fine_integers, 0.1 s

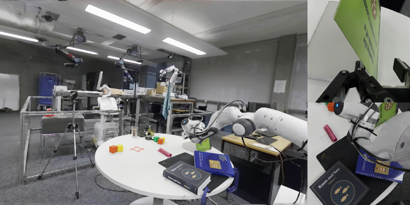R 780 -320 102, 3 -76 -65, -100 -4 0, 53. Camera 68 939 549, 73 -67 -7, -67 -74 8
77969,-32035,10152,17501,-16758,8039,5264

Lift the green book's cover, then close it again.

77682,-32074,10204,17564,-16983,7813,1784
